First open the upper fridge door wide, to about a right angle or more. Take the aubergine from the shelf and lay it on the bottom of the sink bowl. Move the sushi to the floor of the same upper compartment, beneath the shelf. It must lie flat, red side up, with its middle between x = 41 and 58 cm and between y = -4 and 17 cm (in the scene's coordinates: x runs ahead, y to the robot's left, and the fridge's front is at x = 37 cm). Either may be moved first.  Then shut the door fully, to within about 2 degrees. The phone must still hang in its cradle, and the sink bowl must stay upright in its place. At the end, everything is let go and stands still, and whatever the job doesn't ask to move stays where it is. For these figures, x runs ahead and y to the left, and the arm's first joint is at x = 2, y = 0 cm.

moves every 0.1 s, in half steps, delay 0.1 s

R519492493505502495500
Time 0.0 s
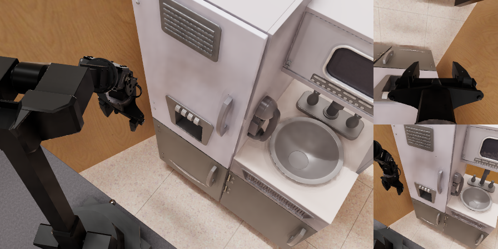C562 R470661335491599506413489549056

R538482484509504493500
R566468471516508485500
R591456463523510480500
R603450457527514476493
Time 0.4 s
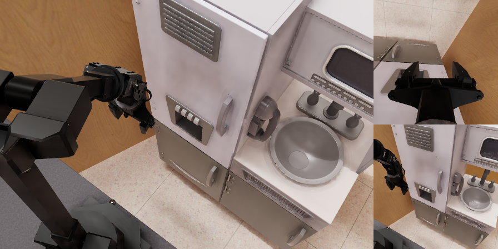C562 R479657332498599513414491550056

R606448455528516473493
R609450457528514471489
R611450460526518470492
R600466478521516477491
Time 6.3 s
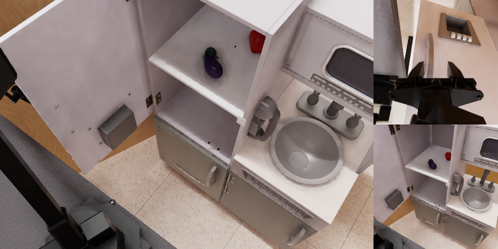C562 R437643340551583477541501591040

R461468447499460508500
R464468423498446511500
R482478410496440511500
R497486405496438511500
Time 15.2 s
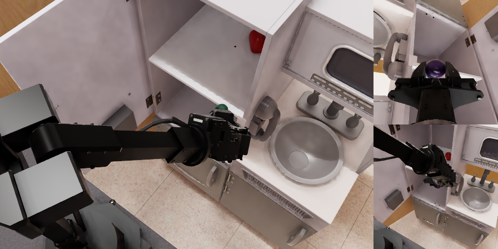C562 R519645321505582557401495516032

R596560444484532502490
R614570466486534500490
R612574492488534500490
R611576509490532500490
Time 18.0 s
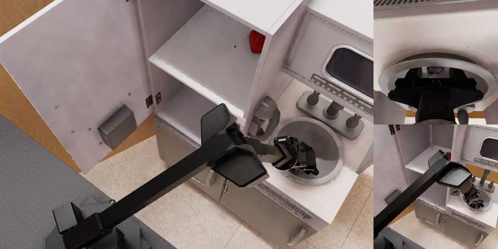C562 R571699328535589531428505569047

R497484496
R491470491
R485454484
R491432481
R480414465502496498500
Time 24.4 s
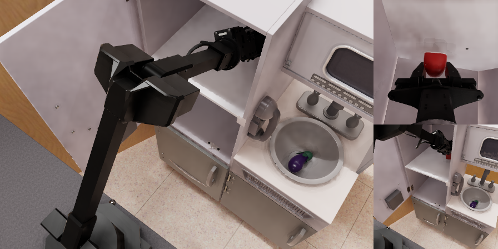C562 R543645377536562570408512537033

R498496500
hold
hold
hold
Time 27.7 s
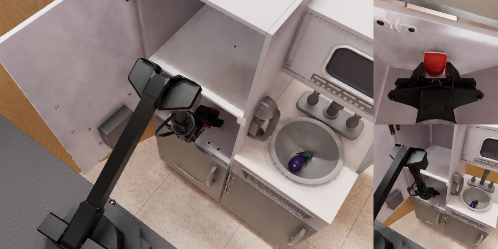C562 R520707366539564566410512542033

R503510495499502504521
R503508495498502502518
R503510493
R501508496
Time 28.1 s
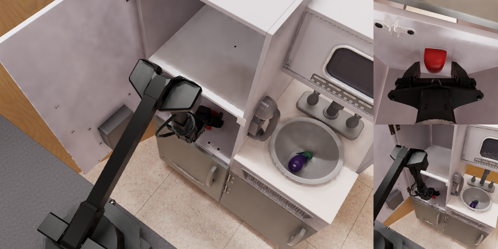C562 R520707366539564566410512542053

R501508496
R502504498
hold
hold
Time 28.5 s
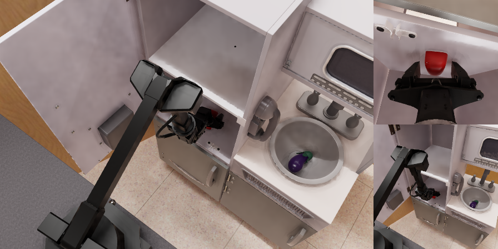C562 R520708365539565565410512542053

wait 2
R494488491
R487474484
R479458471500500502500
R480436473502500502500
R466420463498504511500
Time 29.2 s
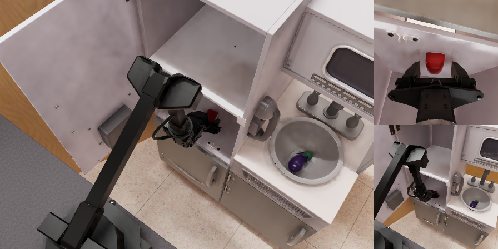C562 R517705360538568563410511542053

R450406455493506519500
R440400451490508526500
R431400450489508530500
R423402451487508530494
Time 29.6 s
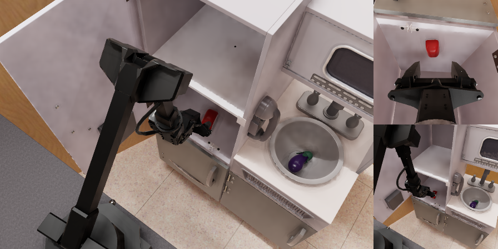C562 R508688349530578555414498550053

R425404449486510528494
R421408450487514522487
R419410448487516518490
R413418447490518514485
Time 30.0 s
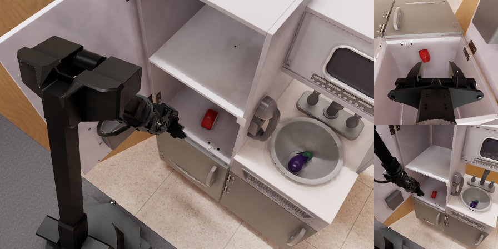C562 R492670338519589541422488561041

R413422447491520506490
R408430444491520497486
R404434442497518494490
R401440439499520492485
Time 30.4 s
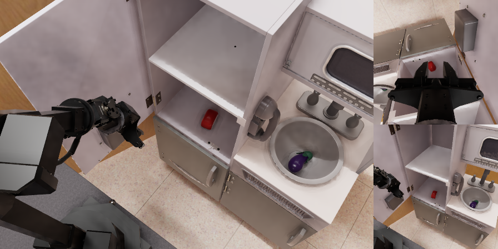C562 R475655326522594528439491578023

R399444437498520490489
R394448444501518492490
R391454448501520492495
R391460475501522494495
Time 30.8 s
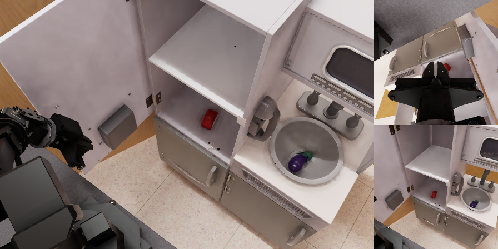C562 R456645312535592518458498591003

R392468497501524492500
R401474528498534488500
R408476549496538488500
R442478568498542488500
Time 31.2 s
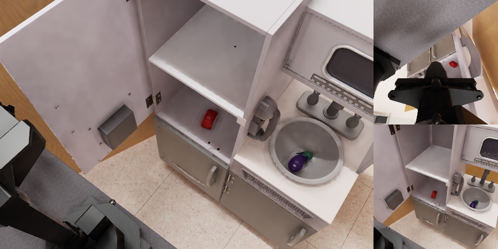C562 R436637314545589509481499598000

R472482579498542488500
R511482583498544488500
R533482582498544488500
R542486560498534490500
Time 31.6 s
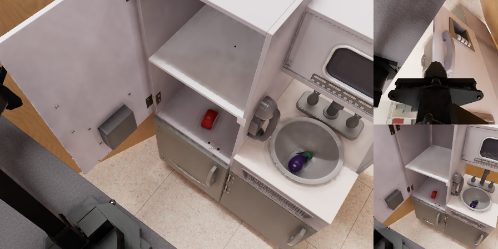C562 R432633329554584493511502599000

R541490540499522494500
R525494518499510496500
R507498507
hold
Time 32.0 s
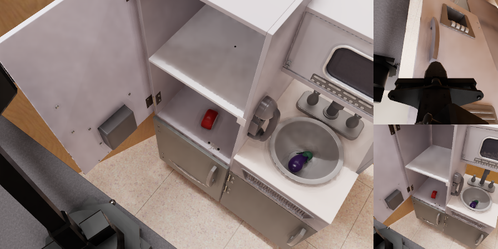C562 R438631336555582484526502596000

hold
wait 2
R512500488500492498500
R522500474500488498500
R538502458500480498500
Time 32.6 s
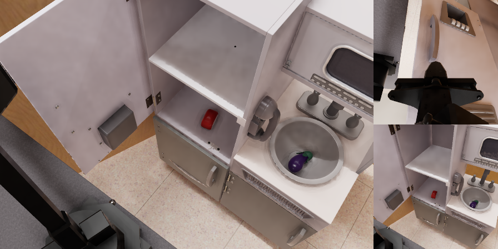C562 R440631335557581483525502597000

R547496452502474502500
R570496440500470500500
R583496436500466500500
R594498441500466498500
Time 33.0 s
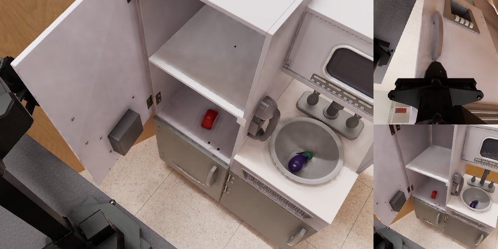C562 R453631323560580497501503600000

R601498448502468500500
R607500461502468500500
R610500468502468500500
R612500480504470499500
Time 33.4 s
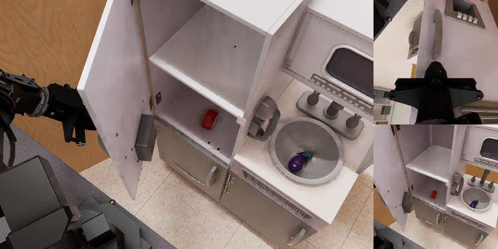C562 R471631317560579511477504597000

R614500488504472499500
R611498499504474499500
R610498505506478497500
R603500512506480497500
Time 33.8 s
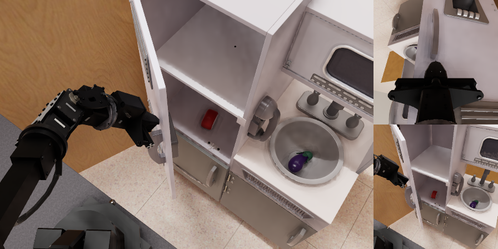C562 R493631317555579528451503587000

R596502517504482499500
R587502527502484502500
R582502532502484502500
R568500534504484499500
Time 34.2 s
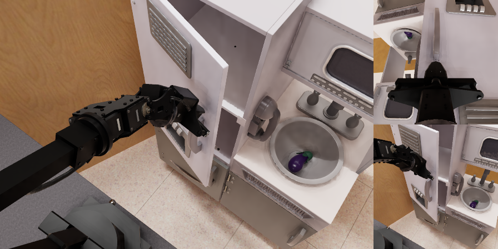C562 R510631323549578539435503576000

R558498533504488497500
R543498528504490497500
R534498523504494499500
R525498518502496500500
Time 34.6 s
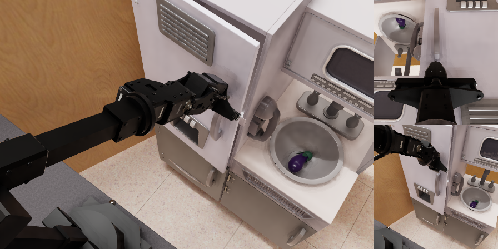C562 R520631329544578545427502569000

R519498515502496500500
R509500509
R507498503
R505496503
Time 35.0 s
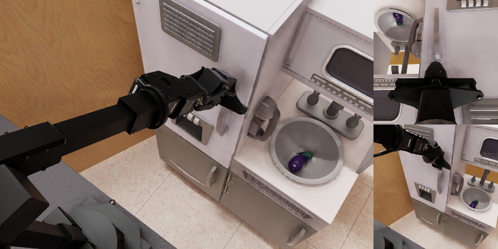C562 R522631331543578546425502567000

R505496503
R505496503
R505496503
R504498501
R504496501
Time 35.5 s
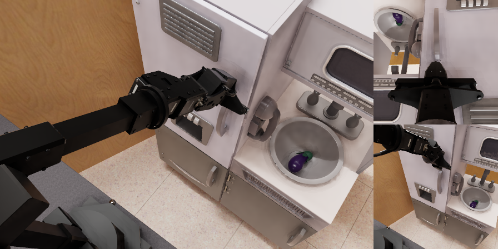C562 R522631331543578546425501567000

R494496489502500498514
R484494476502500498514
R472492462502500498540
R462492453502500500540
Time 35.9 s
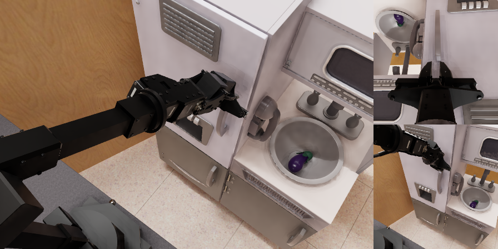C562 R521631329543578546425502567020

R465494457502500500529
R470496464500500500511
R482500478
R490500489
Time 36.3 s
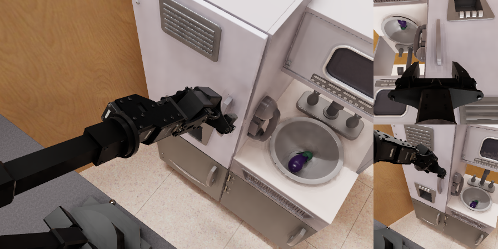C562 R516629322544576547426502567056

R493502493
R493502495
R493502495
R493504495
R495502497
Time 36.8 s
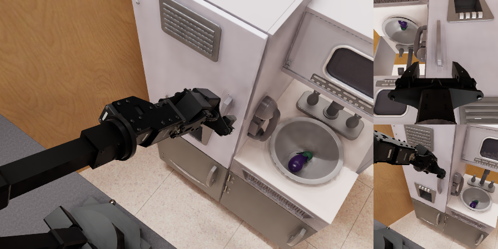C562 R516629322544577547426502567056

hold
hold
hold
hold
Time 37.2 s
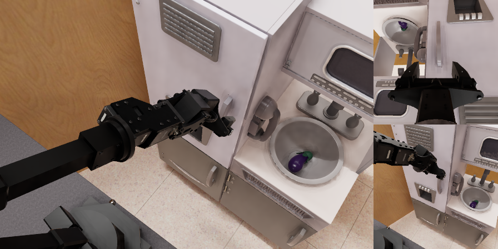C562 R515630321544577547425501567056

hold
hold
hold
hold
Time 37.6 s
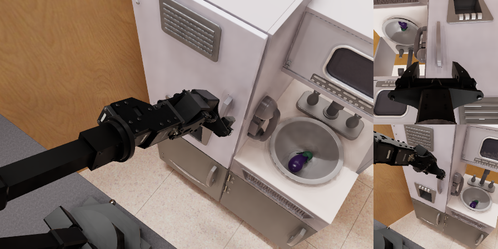C562 R515630321544577547425501567056

hold
hold
hold
hold
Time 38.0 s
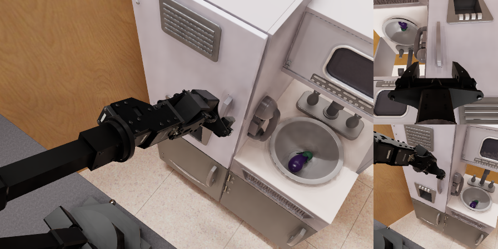C562 R515630321544577547426501567056

hold
hold
hold
hold
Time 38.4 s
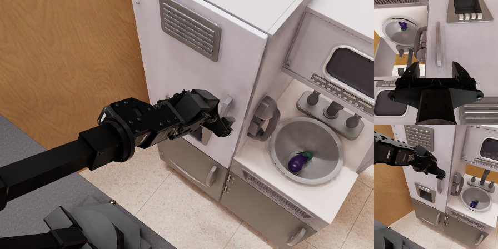C562 R515630321544577547425501567056

done
